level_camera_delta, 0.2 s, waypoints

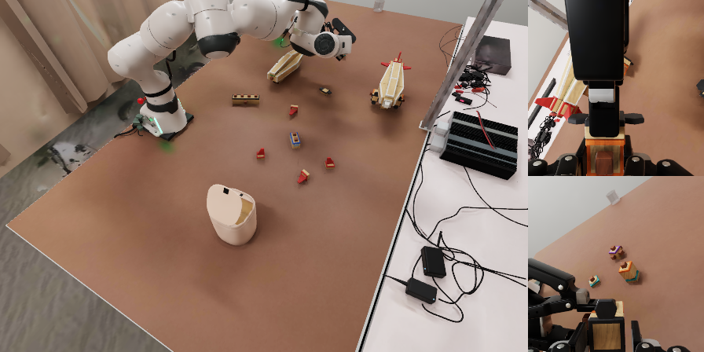R 287 672 1264, 29 48 83, 70 48 -52, 44. L 291 684 1294, 70 47 -54, -65 73 -20, 32. Camera 848, -3 78 62, 100 3 0

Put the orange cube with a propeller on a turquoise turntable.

R500500500500500500501 L505510552507501507468
